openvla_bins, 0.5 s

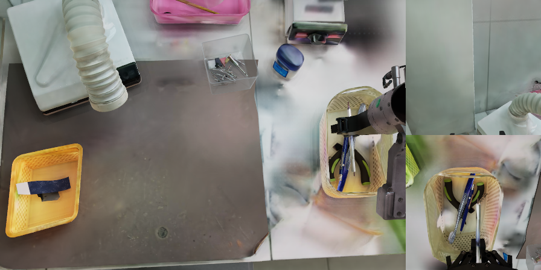R 255 -6 786, -5 16 99, -100 2 -5, 6. L -401 -123 650, 18 -82 54, 98 21 0, 71. Camera 856, 6 -26 -96

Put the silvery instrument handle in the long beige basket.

150 132 162 133 130 139 0 128 128 128 128 128 128 255
